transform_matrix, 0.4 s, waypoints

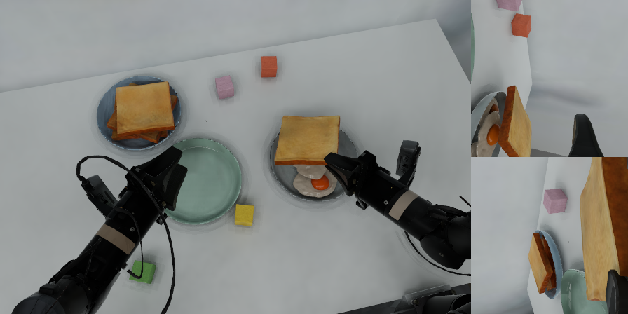R 294 -179 95, 81 46 -37, -33 -17 -93, 7. L 320 96 172, 73 -66 -16, 21 0 98, 42. Camera 105 44 697, 36 -8 -93, -21 -98 0
right matrix: 0.490 -0.332 0.806 0.294 -0.871 -0.170 0.460 -0.179 -0.016 -0.928 -0.373 0.095; gripper: 0.007
left matrix: 0.649 0.209 0.732 0.320 0.748 0.002 -0.664 0.096 -0.140 0.978 -0.155 0.172; gripper: 0.042

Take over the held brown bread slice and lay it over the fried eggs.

right matrix: 0.488 -0.346 0.801 0.289 -0.873 -0.181 0.453 -0.180 -0.012 -0.920 -0.391 0.089; gripper: 0.005
left matrix: 0.649 0.209 0.732 0.320 0.748 0.001 -0.664 0.096 -0.140 0.978 -0.156 0.172; gripper: 0.043
